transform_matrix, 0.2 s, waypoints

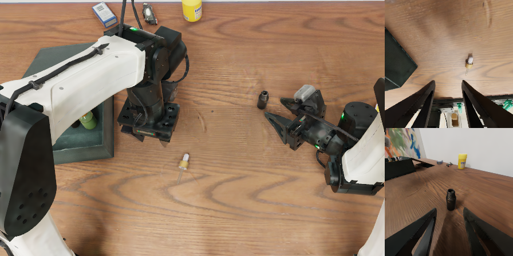R 385 -145 42, 67 69 -25, 71 -70 -2, 49. L 280 120 96, -14 4 -99, -19 -98 -1, 48. Camera 6 -4 711, 44 7 -90, 5 -100 -5
right matrix: 0.189 0.714 0.674 0.385 0.171 -0.700 0.693 -0.145 0.967 -0.015 -0.255 0.042; gripper: 0.049
left matrix: 0.973 -0.188 -0.135 0.280 -0.184 -0.982 0.038 0.120 -0.140 -0.012 -0.990 0.096; gripper: 0.048

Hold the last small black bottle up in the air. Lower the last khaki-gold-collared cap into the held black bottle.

right matrix: 0.188 0.715 0.673 0.385 0.171 -0.699 0.694 -0.145 0.967 -0.015 -0.254 0.042; gripper: 0.050
left matrix: 0.965 -0.198 -0.172 0.268 -0.194 -0.980 0.042 0.070 -0.177 -0.007 -0.984 0.077
